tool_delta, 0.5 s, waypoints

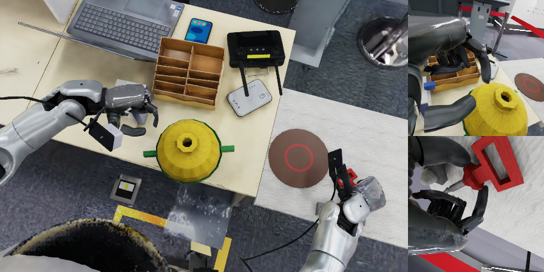R 446 982 131, 2 100 4, 88 -3 48, 35, tips 68 126 82, 21 162 114, 8 114 53, -11 115 52, -33 111 53. L -134 751 248, 53 70 -49, -85 42 -32, 25, tips 46 -113 93, 15 -139 115, -6 -101 57, -21 -103 55, -45 -99 55. Camera 1002, 0 96 29, 100 0 0

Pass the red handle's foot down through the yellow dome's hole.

R503498478500501499465t500500500 L500500500500500500501t499499499i500501500
